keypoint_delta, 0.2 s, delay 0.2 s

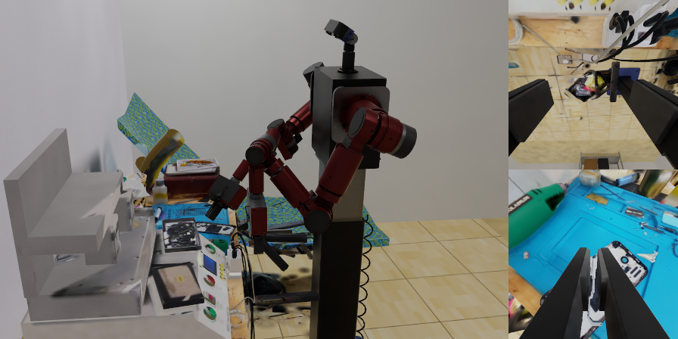R -158 797 1694, -56 71 -43, -60 0 80, 7. L 8 725 1355, 1 100 2, -9 -2 100, 78. Camera 864, 0 34 94, 100 0 0

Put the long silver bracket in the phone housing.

R500512500498499503503499496
